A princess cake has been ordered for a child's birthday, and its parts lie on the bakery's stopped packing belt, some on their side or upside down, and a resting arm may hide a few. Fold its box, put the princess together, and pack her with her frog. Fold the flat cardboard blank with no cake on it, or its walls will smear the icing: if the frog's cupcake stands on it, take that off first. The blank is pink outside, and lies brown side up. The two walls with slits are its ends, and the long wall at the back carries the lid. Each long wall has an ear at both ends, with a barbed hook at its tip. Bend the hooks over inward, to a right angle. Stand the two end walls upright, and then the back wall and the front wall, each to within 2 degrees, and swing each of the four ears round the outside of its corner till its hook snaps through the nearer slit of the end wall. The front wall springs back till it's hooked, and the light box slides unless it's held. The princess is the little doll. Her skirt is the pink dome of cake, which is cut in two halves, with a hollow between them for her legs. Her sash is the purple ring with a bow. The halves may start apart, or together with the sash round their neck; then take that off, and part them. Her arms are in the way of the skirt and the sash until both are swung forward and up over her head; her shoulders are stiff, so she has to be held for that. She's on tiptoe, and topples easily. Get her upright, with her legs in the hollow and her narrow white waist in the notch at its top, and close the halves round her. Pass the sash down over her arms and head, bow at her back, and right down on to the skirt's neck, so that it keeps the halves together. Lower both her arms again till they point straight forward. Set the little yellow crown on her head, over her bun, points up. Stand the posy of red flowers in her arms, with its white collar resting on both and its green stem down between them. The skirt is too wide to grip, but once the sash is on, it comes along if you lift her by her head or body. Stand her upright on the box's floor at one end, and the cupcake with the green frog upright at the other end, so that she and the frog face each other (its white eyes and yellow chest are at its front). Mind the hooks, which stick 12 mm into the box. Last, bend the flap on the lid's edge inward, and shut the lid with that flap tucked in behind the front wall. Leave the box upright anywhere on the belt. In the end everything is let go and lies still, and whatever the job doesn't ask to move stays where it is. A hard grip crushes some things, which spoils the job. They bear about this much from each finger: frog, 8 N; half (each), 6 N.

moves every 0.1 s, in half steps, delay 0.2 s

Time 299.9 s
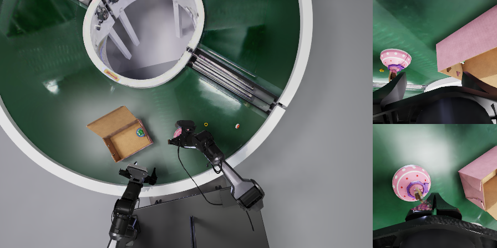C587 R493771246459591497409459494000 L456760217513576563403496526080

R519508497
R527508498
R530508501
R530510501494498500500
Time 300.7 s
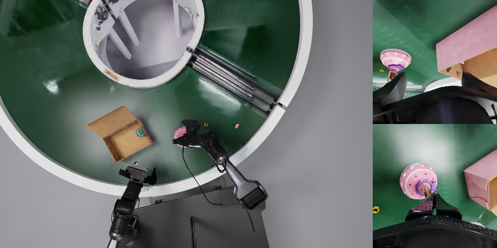C587 R498772248459591498409459491000 L456760217513576563403496526080

R523524496493494498500
R523528493490494498500
R522528492490496498500
R516526488490498498500
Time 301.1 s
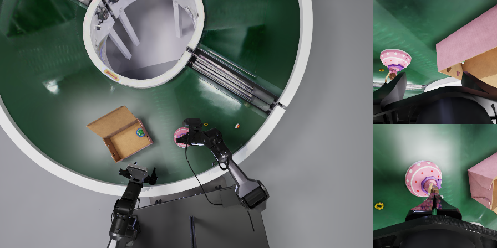C587 R502773249459591498410459487000 L456760217513576563403496526080

R514528488490498498500
R514528488490498498500
R511526491490498498500
R509528492492500499500
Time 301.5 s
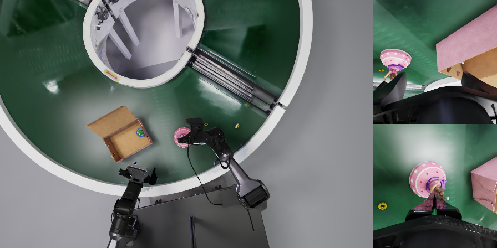C587 R504774249459591496410459485000 L456760217513576563403496526080

R509532492492500499500
R508530491490502498500
R505526490490502498500
R505522490489502499500
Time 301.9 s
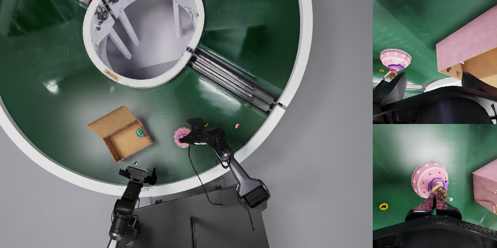C587 R505776249459591496410459484000 L456760217513576563403496526080

R505522490489502499500
R505522490490502498500
R504522489490502498500
R504518489492502499500
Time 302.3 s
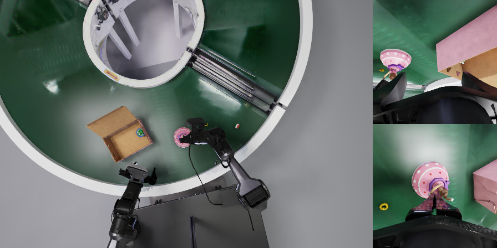C587 R505776249459591496410459484000 L456760217513576563403496526080

R502512493494502500500
R502504496
hold
hold
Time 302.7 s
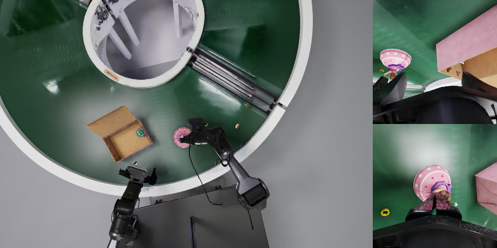C587 R505778248459591493410459486000 L456760217513576563403496526080

hold
R500482500
R500462500500504500500
R499446498500506500500
R498434501500506500500
R487436501503506500500
R474442501503504500500
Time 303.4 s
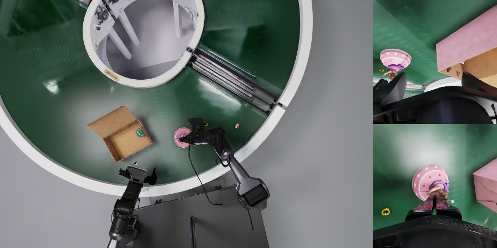C587 R505775248459591493410458490000 L456760217513576563403496526080

R463460500504504499500
R459476499
R463492500503502497500
R477496501
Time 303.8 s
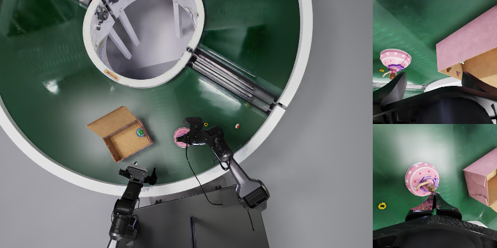C587 R501768249458591494410458493000 L456760217513576563403496526080

R481494503503502500500
R481492503
R477492504
R476490505506502500500
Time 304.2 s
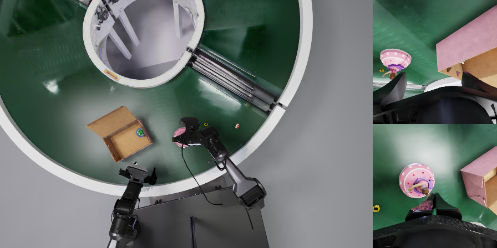C587 R497768248459591494409459495000 L456760217513576563403496526080

R476490505506502500500
R477490507506502500500
R482488507507502502500
R488488508507500502500
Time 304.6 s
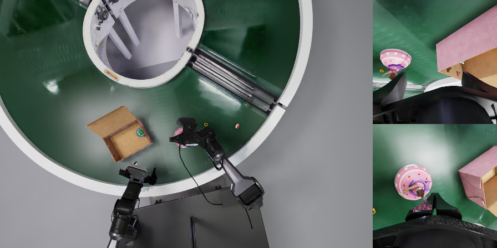C587 R494769248459591493409459496000 L456760217513576563403496526080

R492488509508500501500
R492488509508500501500
R492486509508500501500
R492486509507500502500
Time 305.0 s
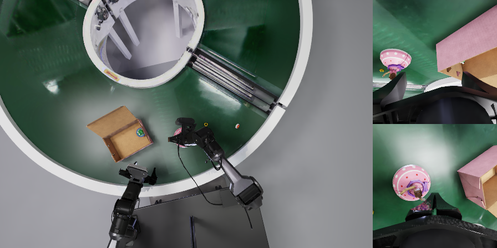C587 R493769248459591493409459497000 L456760217513576563403496526080

R495488507507500502500
R498492504
R498494501
R500496500
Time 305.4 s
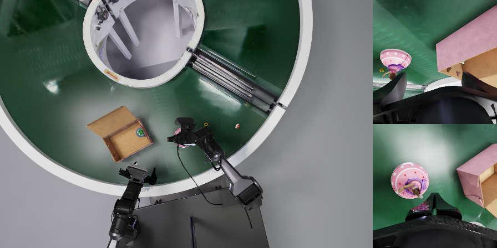C587 R493768248459591495409459496000 L456760217513576563403496526080

R500496500
R500496500
R500496500
hold
hold
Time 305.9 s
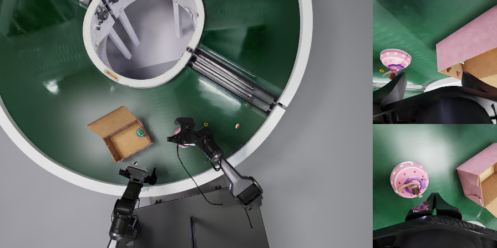C587 R492768249459591496409459495000 L456760217513576563403496526080

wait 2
R500510500
R500518500
R502526499
R502530499
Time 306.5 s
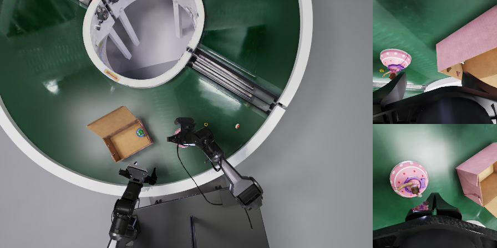C587 R492768249459591497409459495000 L456760217513576563403496526080

R500522497
R499514498
R509512498
R518512500
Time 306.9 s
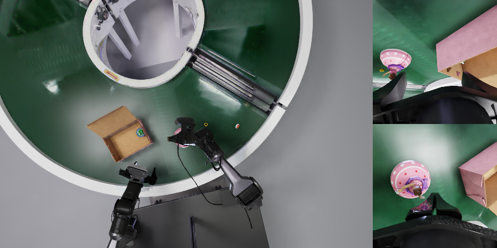C587 R493771249459591498409459495000 L456760217513576563403496526080

R527512503
R531506505497498500500
R529506506498496501500
R530508503497494500500
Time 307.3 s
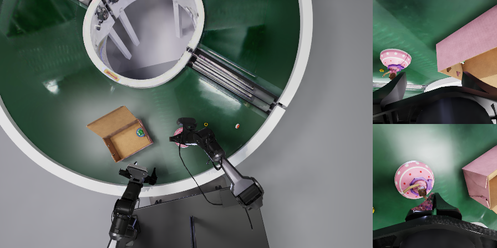C587 R495772249460591497409459494000 L456760217513576563403496526080

R528514499496492501500
R527516495494494500500
R526518493494494500500
R523520493494494500500
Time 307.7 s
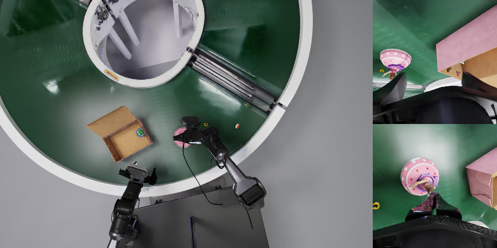C587 R499772251459591497409459491000 L456760217513576563403496526080

R522520494494494500500
R519520497494494500500
R513516497496496501500
R513518497496496501500
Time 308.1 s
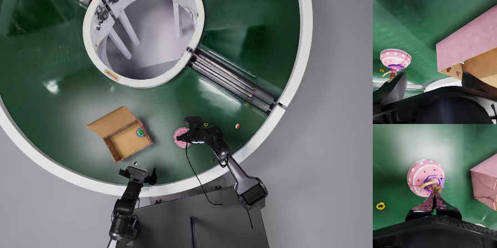C587 R502774251460591495409459488000 L456760217513576563403496526080

R513522497494496500500
R510518496494498500500
R509520495494498500500
R509524495494500500500
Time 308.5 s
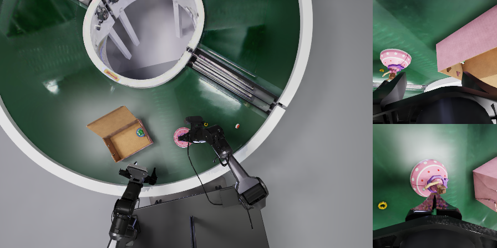C587 R504775251459591495410459486000 L456760217513576563403496526080

R509522495493500501500
R506518495493500501500
R506516495493500501500
R505514496494500500500
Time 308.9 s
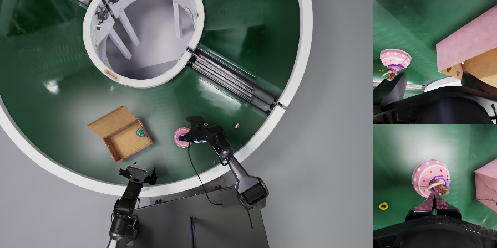C587 R504777251459591495410459485000 L456760217513576563403496526080

R503514495493502498500
R503514495493502498500
R503514495494502500500
R503512495494500500500
R502508496
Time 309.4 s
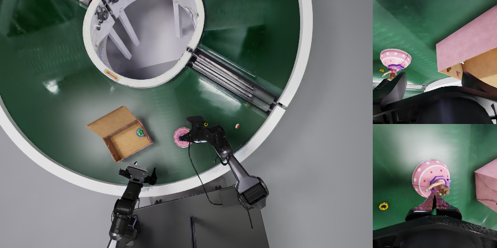C587 R505777251459591495410459485000 L456760217513576563403496526080

R500504497
hold
hold
hold
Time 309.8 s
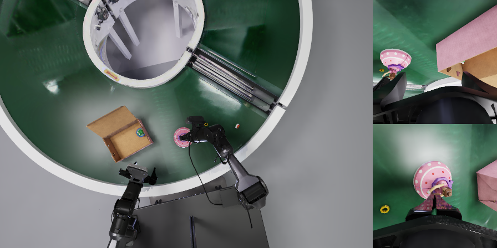C587 R505779251459591493410459487000 L456760217513576563403496526080

R508484501507500505500
R515468505515502511500
R529474512526502517500
R534484524537502521500
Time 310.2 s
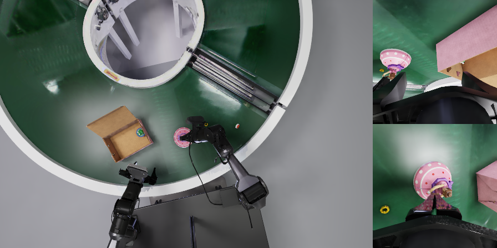C587 R506778250459591493410458486000 L456760217513576563403496526080

R536500529545502519514
R536508532550500515508
R535510534551500506508
R533510535549500502500
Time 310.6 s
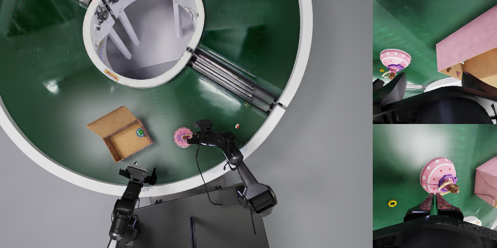C587 R512778251450586508415452479006 L456760217513576563403496526080

R532510533547502496509
R533510532546502492507
R535510534547500483510
R535512531545498479507
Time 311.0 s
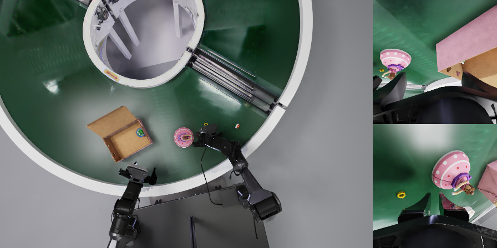C587 R517782254449581527416457467015 L456760217513576563403496526080

R521504524534498484500
R521504521531498481506
R518502521528498481506
R520502520528496478500
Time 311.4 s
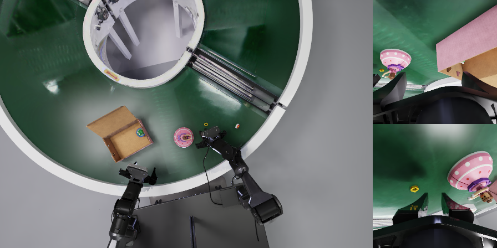C587 R522785257455579542413472459024 L456760217513576563403496526080

R514498517522498483500
R513498518521498484500
R513498518521498484500
R514498519521496482500
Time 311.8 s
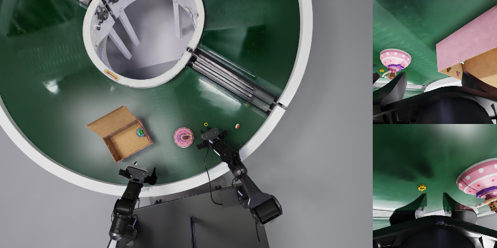C587 R525787258461578549412484456029 L456760217513576563403496526080

R513498518520496483500
R512498516517498486500
R510500515515498487500
R506498513512498489500
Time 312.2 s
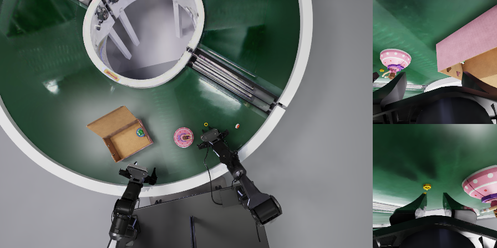C587 R526788259466577554412493454029 L456760217513576563403496526080

R503496513511498491500
R502496511509496492500
R502496511508496493500
R501498510506498495500
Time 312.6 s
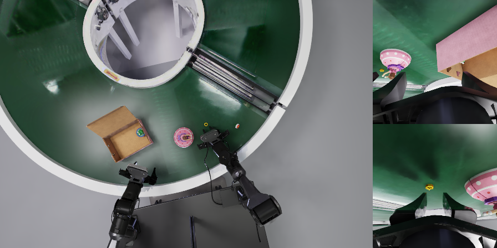C587 R527788260468576556411496454029 L456760217513576563403496526080

R501498507505498496500
R500498506
R498496504
R498496504
